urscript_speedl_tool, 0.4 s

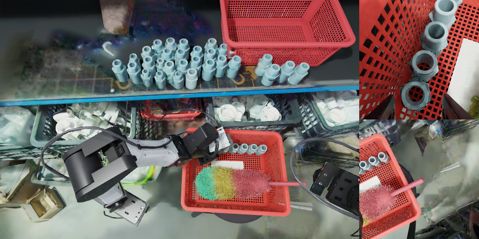R 356 498 70, 23 88 42, 88 0 -47, 98. L 132 773 243, 61 75 26, 34 5 -94, 44. Camera 800, 0 91 42, 100 0 0

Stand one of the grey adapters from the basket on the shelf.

speedl(in_tool([0.000, 0.000, 0.000, 0.00, 0.00, 0.00]), a=5) # right
rq_move(0) # right
speedl(in_tool([-0.021, 0.002, 0.028, 0.00, 0.00, 0.01]), a=5) # left
rq_move(141) # left
